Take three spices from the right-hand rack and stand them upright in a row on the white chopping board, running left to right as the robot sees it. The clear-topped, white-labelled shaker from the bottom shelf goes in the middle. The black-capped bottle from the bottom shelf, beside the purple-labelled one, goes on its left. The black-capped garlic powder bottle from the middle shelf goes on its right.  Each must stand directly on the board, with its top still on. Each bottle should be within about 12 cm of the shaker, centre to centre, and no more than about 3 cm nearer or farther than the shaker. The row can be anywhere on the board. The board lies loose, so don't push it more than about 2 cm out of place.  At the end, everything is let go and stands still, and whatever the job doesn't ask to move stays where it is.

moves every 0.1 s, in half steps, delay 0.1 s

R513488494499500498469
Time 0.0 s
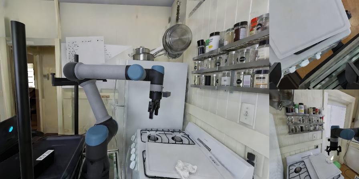C505 R529551415497600500451499413085

R525478488499498498469
R549456474499498494469
R566444466499496494485
R584426454497494488500
R594420452496492487500
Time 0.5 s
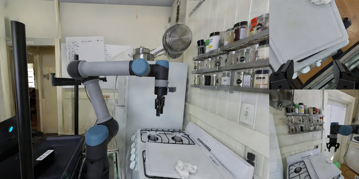C505 R538543410502600499453500412053

R600414449495490480500
R602414448497490479500
R602414450495488476500
R602414450493486472500
R603412452493484468500
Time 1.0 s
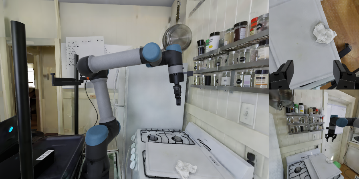C505 R564520398521598495462504408054

R602412450492482466500
R605412451492480461500
R606412453491478458500
R607412454491478453500
R606412457488476452500
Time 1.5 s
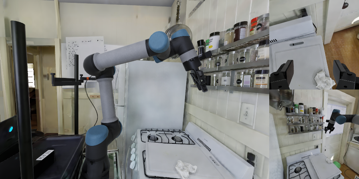C505 R586501388549587495477507403054

R605412460488474448500
R604412462487472446500
R594422470489474450500
R582434476490478456500
R560454486494486470500
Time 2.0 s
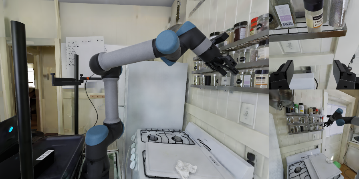C505 R609481379580560501499502400054

R545466491495490480500
R523486498498496492500
R511496499
R502504499
R500504500
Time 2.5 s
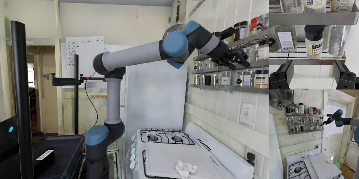C505 R616475378587550504505499400054

R500504500
R500504500
R500504500
R500504500
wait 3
R513512500
R525524501
R545538500
R556544501
R568546502
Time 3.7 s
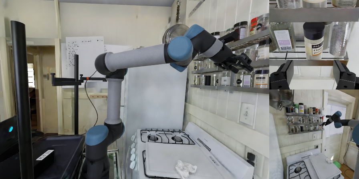C505 R622480378586550504505499400054

R571540503
R571528503
R569520504
R555510504
R544506503
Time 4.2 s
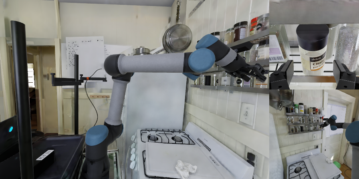C505 R637489378586550504505499400054

R530500501
R523500502
R512498503
R508496503
R504494503
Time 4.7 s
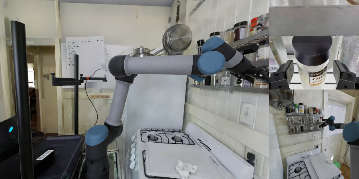C505 R643490379586550504505499400054

R503494501
R503496501500500500460
R503496501500500500460
R503498501500500500460
R500500500500500500462
